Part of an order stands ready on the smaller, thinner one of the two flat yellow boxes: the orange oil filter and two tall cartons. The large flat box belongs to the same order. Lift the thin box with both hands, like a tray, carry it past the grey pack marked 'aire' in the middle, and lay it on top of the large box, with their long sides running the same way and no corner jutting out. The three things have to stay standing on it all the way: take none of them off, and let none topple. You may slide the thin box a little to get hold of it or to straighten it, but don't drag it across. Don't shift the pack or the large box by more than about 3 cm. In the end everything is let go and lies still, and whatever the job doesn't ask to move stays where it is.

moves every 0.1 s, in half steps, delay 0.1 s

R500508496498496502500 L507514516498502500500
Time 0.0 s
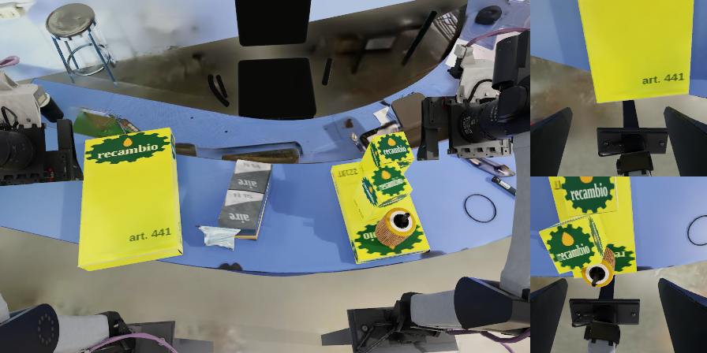C564 R580641330496590544600503505087 L403642320497590544600500507087

R498516492494490504500 L514526533
R503518490494486504500 L531530552502508498500
R505516490496482504500 L548528561506512498500
R506514492498480502500 L554520561510512499500
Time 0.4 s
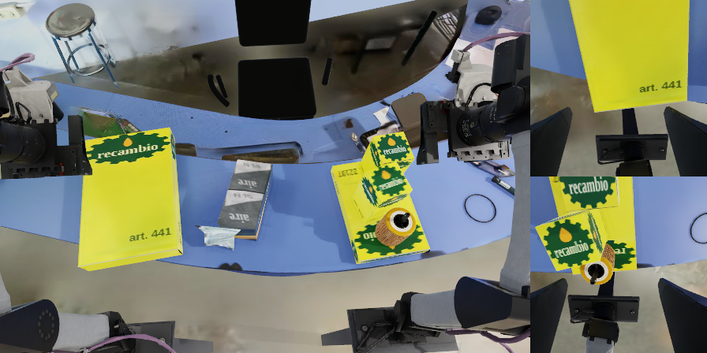C564 R581643329494591541600504507087 L405645324499590544600499504087

R506512492498478502500 L561518556510512497500
R506510492500478504500 L563518552508510496500
R506512492500478504500 L565518550508510496500
R504514492500478504500 L569518548508510496500
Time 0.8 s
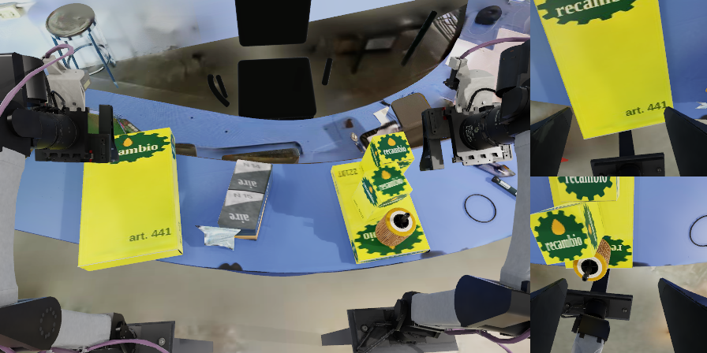C564 R583646327490592538599505515087 L416648336505586551600498494087

R504512492500476504500 L571518544508512496500
R504510492502478504500 L572518540508512496500
R504510492502478506500 L574520536508510494500
R504512492502478506500 L576520533508510494500
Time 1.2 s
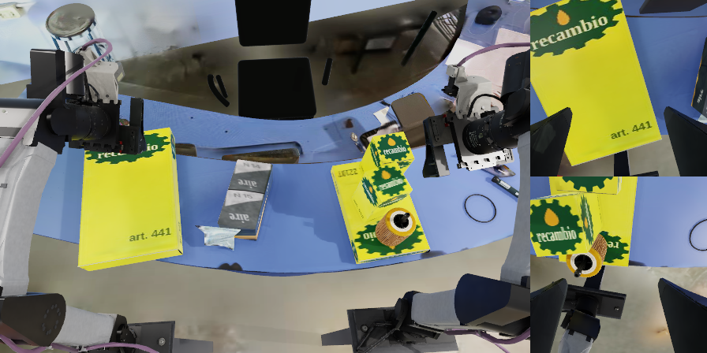C564 R584649326486593535597506522087 L427651343510583555599497486087

R504510494504478506500 L576520529506510494500
R502510494504478506500 L579518525506510494500
R502510494504478506500 L581518523506510494500
R502510494504478506500 L581518521506510494500
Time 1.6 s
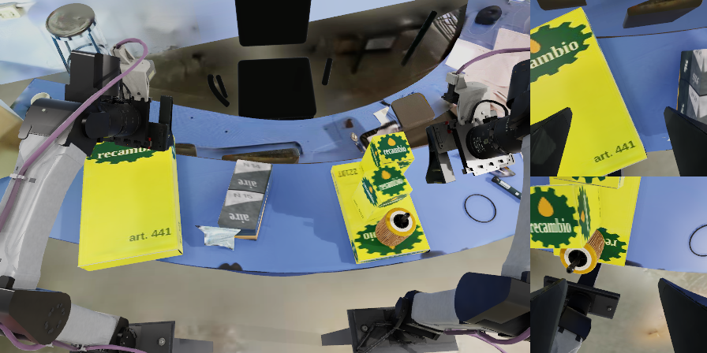C564 R586652325481592533595509531087 L442654349518579559597495477087

R502512494506478508500 L581520517506510492500
R502512494506478508500 L583520513506510492500
R500510494506478508500 L582520509504510492500
R500510496508478508500 L584520505504512492500
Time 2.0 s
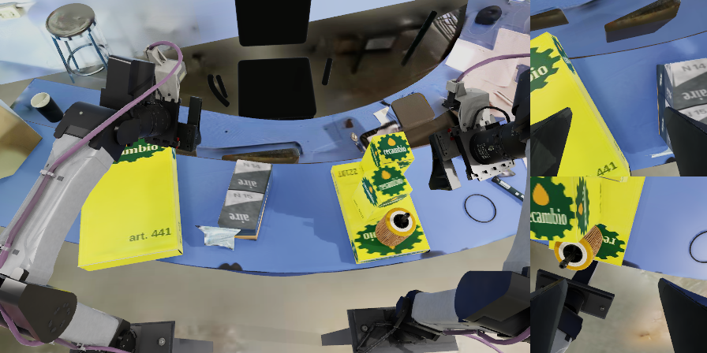C564 R587654324476592531592511538087 L455656352526575561595493469087

R500510496508478508500 L584520503504512492500
R500510496508478508500 L584520499504510492500
R500510498510478509500 L584520495504510492500
R498512498509478511500 L585520491504510492500
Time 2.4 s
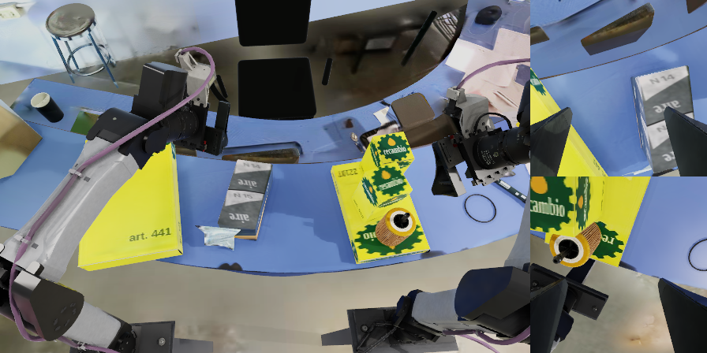C564 R589657323471591530588513546087 L470659352534571561592490461087

R498510498509480511500 L583520491502510492500
R498510498509480511500 L583520487502510492500
R498510498509480511500 L583520483502510492500
R498512500509480511500 L581520481502510492500
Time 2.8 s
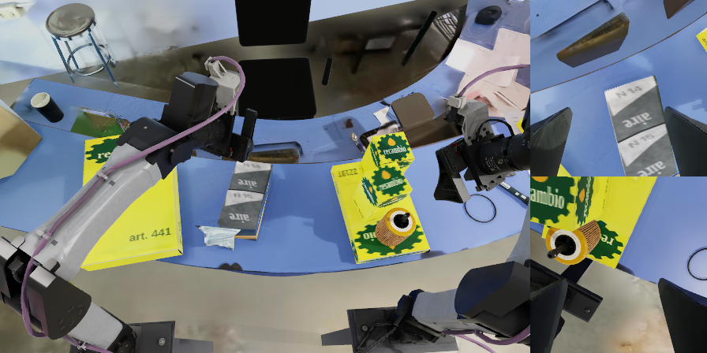C564 R590659321465589529583515553087 L484661351542568561588487454087

R498512500511480511500 L582520477502510492500
R498514500511480511500 L582522475503510490500
R498512500511482511500 L578522473502510492500
R498512502513482511500 L578522469500510492500
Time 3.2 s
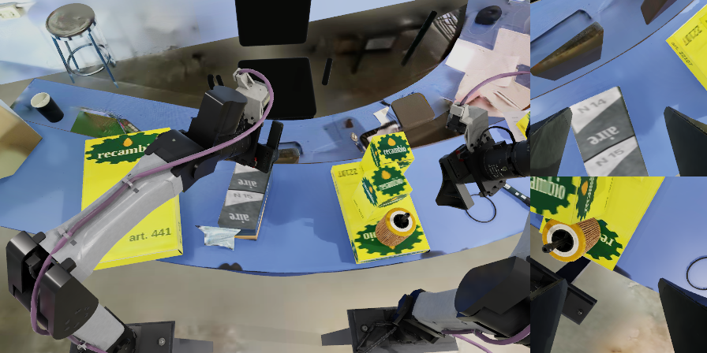C564 R591661320460587529579516560087 L497664347550563559583484447087

R498512502513482513500 L578522465500510492500
R498512502513482513500 L576522464501510490500
R496512504513482513500 L575522460501510490500
R496512504515482511500 L573522456501510490500
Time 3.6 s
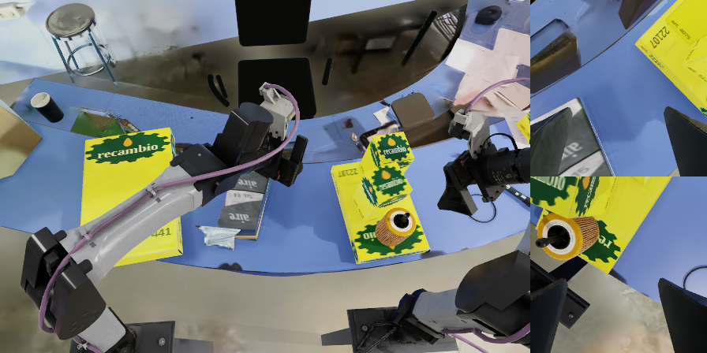C564 R591664320456585530574516565087 L509666342557560557579481441087

R496512504515484511500 L571522456498510492500
R496510504515484513500 L569524452498510492500
R496510504515486513500 L569524450498510492500
R496512504515486513500 L567524450498510492500
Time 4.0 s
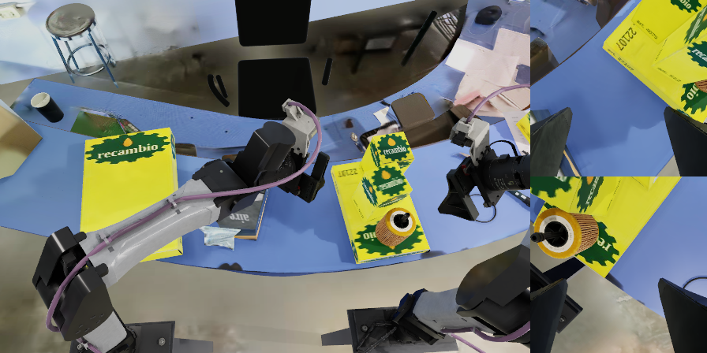C564 R592667319450581530569516571087 L522669334565555552572477435087

R496512504517486513500 L565524446498510492500
R496512506517486513500 L563526444499510490500
R496512506517486511500 L561526444498510492500
R494514504515486513500 L558528441498510492500
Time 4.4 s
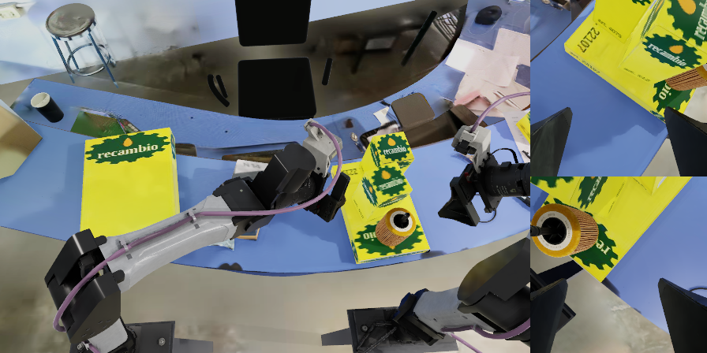C564 R592669319445577531564516575087 L533671325572551548566474429087

R494516504515488513500 L558530439498512492500
R494514506513490511500 L547528447498510494500
R492512506511490511500 L541530450496508496500
R492514506511490509500 L537530452496508496500
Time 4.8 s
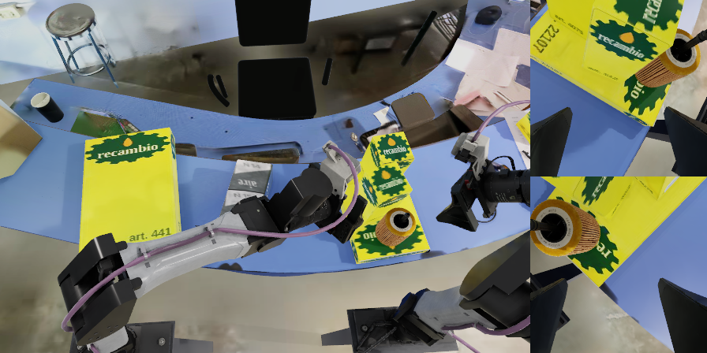C564 R592673318440574530559516579087 L542675316577547542559471425087

R494512506508492508500 L528526464498506496500
R494508506506492504500 L520524475
R498496508508496502500 L511502491500500496500
R498490508510498501500 L508482498502500494500
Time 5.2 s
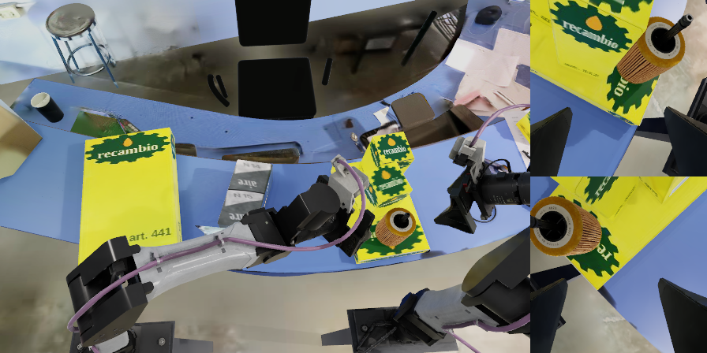C564 R591675318437572529555516582087 L546678311580546539556469423087

R500486508510498499500 L506472498502500492500
R500482508510500499500 L506466498504500492500
R500480508512500499500 L506460500505500490500
R500478508512500497500 L506454500505500490500
R500476508512500497500 L506448500505500488500
R501476510514500497500 L506442502507500488500
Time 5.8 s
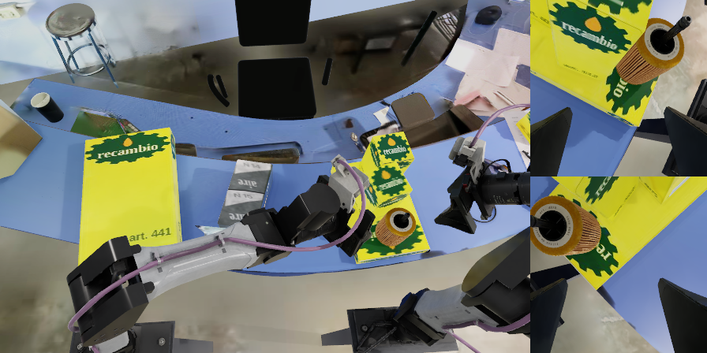C564 R591675318437572529555515582087 L546678311580546539556469423087

R501474510514500497500 L506436502507500486500
R501474510514500497500 L506436502507498486500
R501476510512500497500 L506436502507500486500
R501476510512500497500 L506436502507500486500
R501476510512500497500 L506436502507500486500
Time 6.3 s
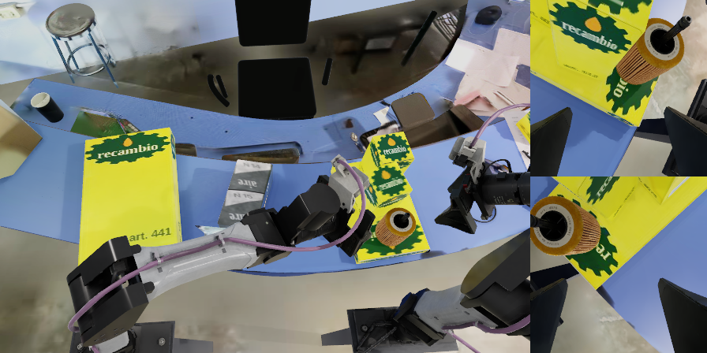C564 R591674318438573529555514583087 L546678311580546539556469423087

R501476510512500497500 L506436502507500486500
R501476510512500497500 L506436502507500486500
R501476510512500497500 L506444502505500488500
R501478510512500497500 L508458502505500490500
R501480510510500499500 L506478502
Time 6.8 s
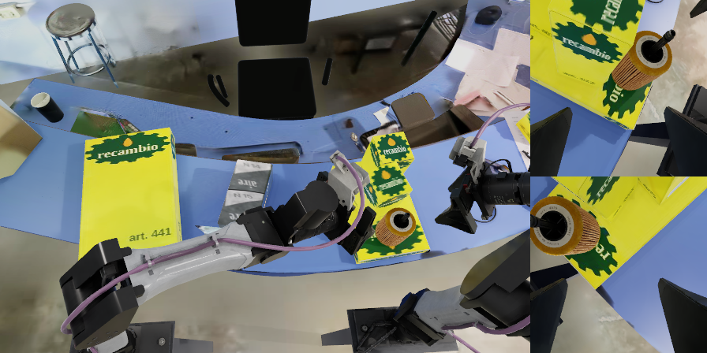C564 R592673318438573530555512583087 L547672311582541540554468422087

R502486508508500500500 L504490500
R502492506 L504492500
R502492506 L504494500
R500494504 L504492500
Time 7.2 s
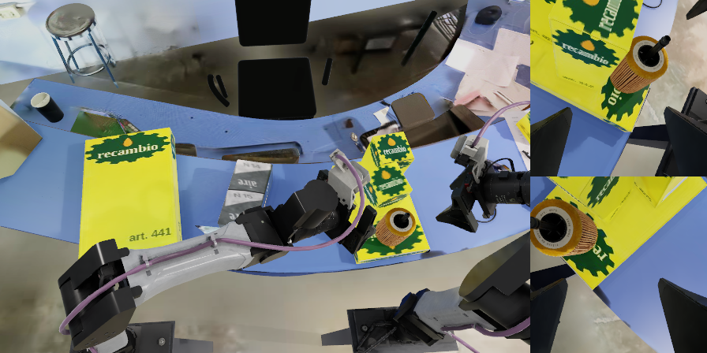C564 R592672318439572532555510583087 L547671311582540540554468422087

R502494504 L504492500
R502494504 L504494500
R502494504 L504494500
R500494504 L504494500
R500494504 L504494500
R500494504 L504494500
R500494504 L504494500
R500494504 L502494500
R502494502 L502496500
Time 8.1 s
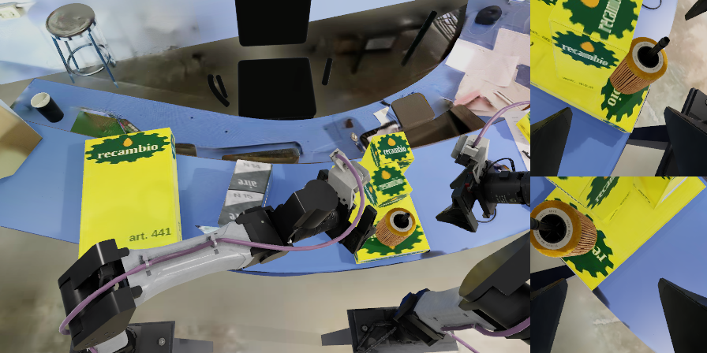C564 R592672319438572532555510583087 L547670311582540541554468422087

R502496502 L502496500
R502496502 L502496500
R500496502 L502496500
R500496502 L502496500
R498516498494496506500 L502528500498498506500
R496534494485492513500 L502558500493498514500
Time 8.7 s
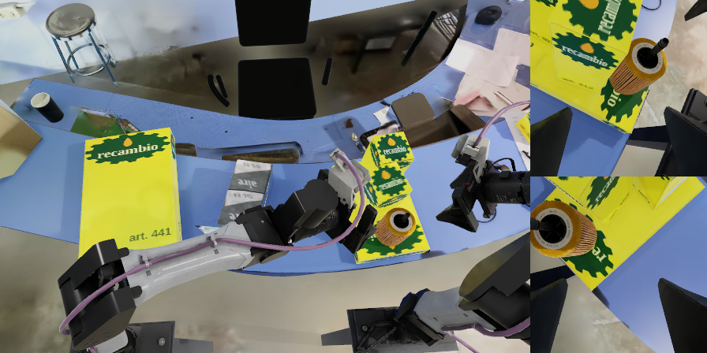C564 R591672318438572532555510583087 L547670311582540541554468422087

R495552490479488519500 L502588498491498519500
R494572492481484521500 L506614498491500517500
R495582490485478521500 L508636498491500515500
R489592487485476523500 L504646494493500516500
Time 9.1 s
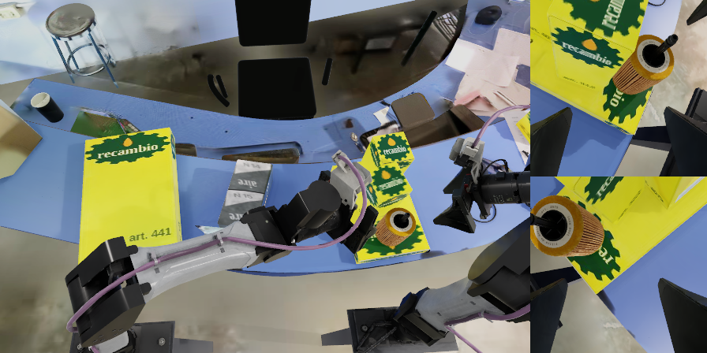C564 R591678318430568523549521585087 L549674312582540541555468422087

R489598487486474525500 L493666488491500519500
R491570489491480517500 L487644485491500519500
R493546490495486512500 L483616485491500519500
R491548489497488512500 L485610487491500515500
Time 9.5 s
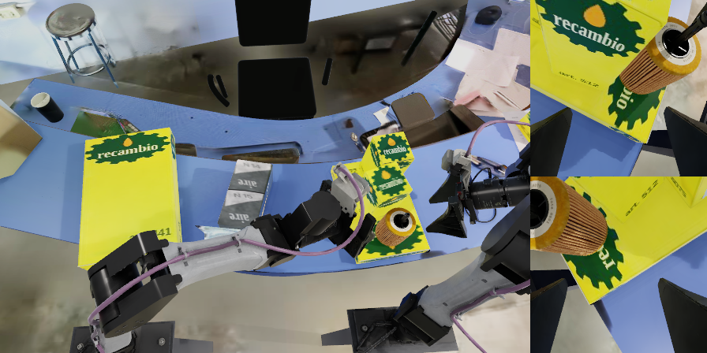C564 R590689318421561512537531587087 L550686313582541541555468422087

R487568487493486518500 L487622489493500514500
R485578485489490515500 L479648485491500519500
R485574485491494510500 L473658482488500525500
R487558485494496504500 L471640482491500523500
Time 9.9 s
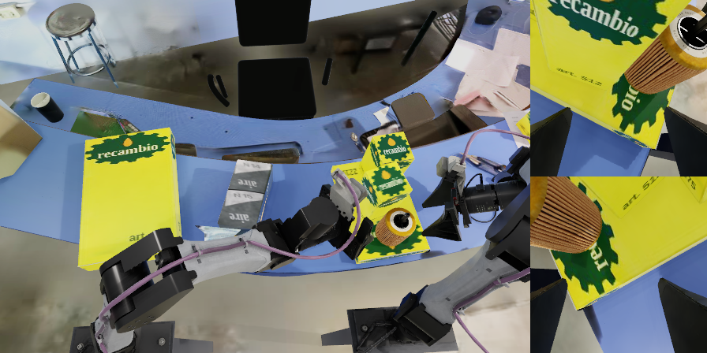C564 R590698318418557508532533589087 L551694313582540541554468422087

R487552483492496506500 L473622482491500519500
R489546481492496506500 L471614482493500520500
R489542481492496504500 L469614482493500522500
R491532483494494502500 L471604484493500522500
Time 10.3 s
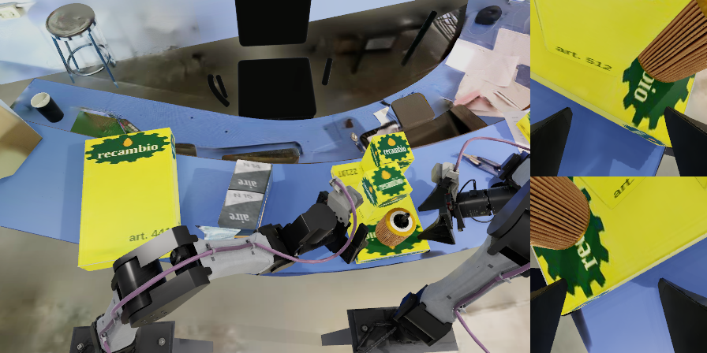C564 R590704318418557508532532589087 L551702313581542541555469423087

R493526486494494500500 L473594484495502520500
R491522485496494500500 L475588484495502520500
R489518483496494500500 L475592484495502524500
R483514483494496500500 L485582487495500520500
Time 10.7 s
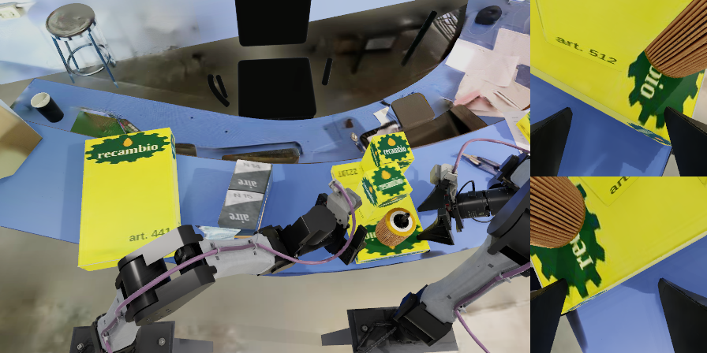C564 R590705318419557509532531590087 L550704313581543541556469423087

R477510485494496502500 L493570488495500516500
R475508482494498502500 L499566490495500516500
R473508484494498502500 L499566490495500516500
R471508484494496502500 L501562488495502514500
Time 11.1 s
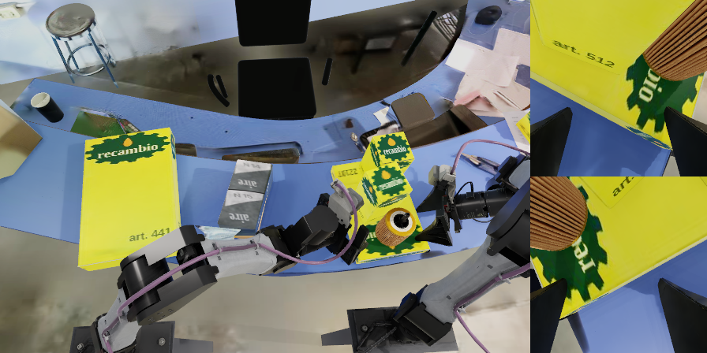C564 R589705317419557509532531590087 L552704313581543541556469423087

R469508484492496504500 L503560486495504512500
R469508482492496506500 L507552484495506510500
R469508482492498506500 L509546481496508508500
R469506482492498508500 L513538477496508506500
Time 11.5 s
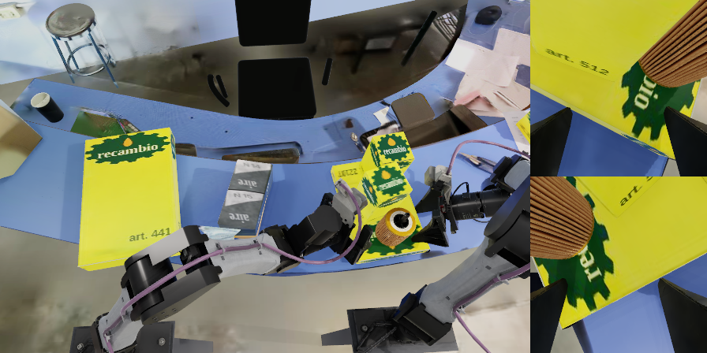C564 R587705317418556508531532589087 L554704313581542541555469423087

R465504482492498508500 L520528475496510504500
R461502482489498509500 L524516471496512500500
R459502482489498511500 L530502470496514496500
R459496486489500511500 L530480470498514492500
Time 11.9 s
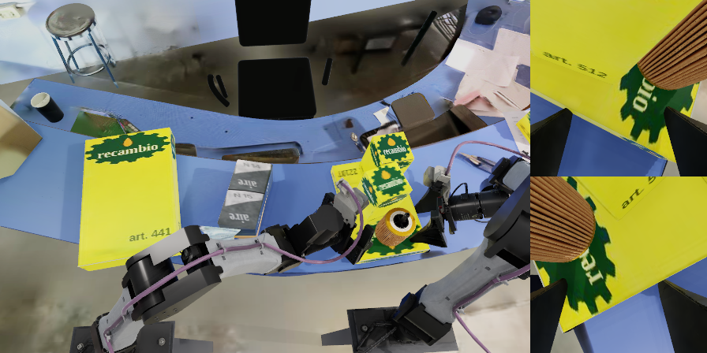C564 R586705316418556509531532589087 L554704313581543540555469422087

R461492488491500511500 L528460472501514488500
R461490488491500511500 L528454472501514488500
R455484489493500514500 L526446471503514486500
R451478489493502516500 L522438471503514486500
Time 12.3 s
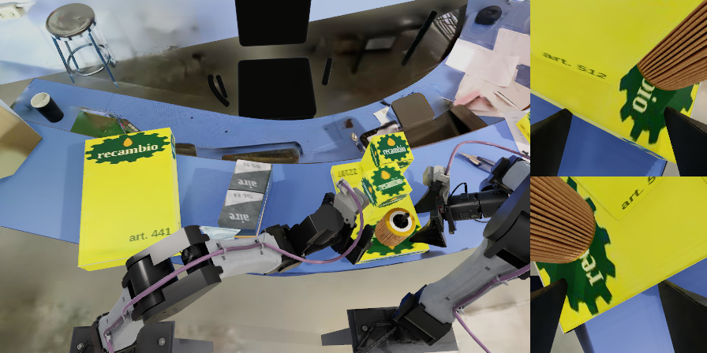C564 R586705317418556509532533589087 L554704313581543540555469423087

R447472489493502516500 L518432471503514486500
R443468487493502516500 L512426471503514486500
R441464486493502518500 L508424470503514484500
R439464486493502518500 L506426468503514484500
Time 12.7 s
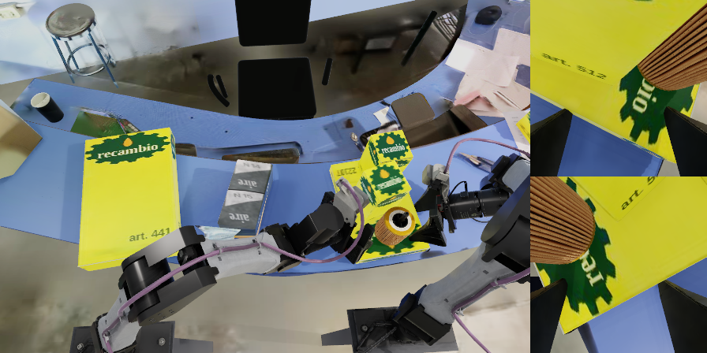C564 R585703317419557509532531589087 L553701313581543541556469423087

R441468488493502518500 L506434468503514486500
R443472489493502518500 L508440470501516488500
R447478489493502518500 L512450471501516488500
R449484489493502520500 L514456471501516488500
